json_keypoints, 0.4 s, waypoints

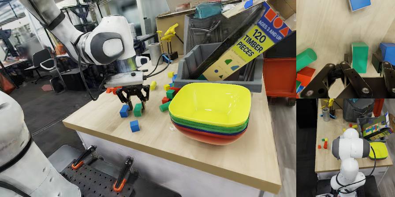R 397 -62 30, 0 0 -100, -34 94 0, 52. Camera -24 -416 356, 72 50 -48, 47 -86 -19
{"arm": {"points": [397.0, -62.9, 149.9, 409.2, -96.0, 29.7, 384.5, -28.7, 30.1]}}

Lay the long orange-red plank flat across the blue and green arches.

{"arm": {"points": [404.1, -52.9, 196.2, 418.1, -90.8, 76.2, 390.5, -15.2, 76.1]}}
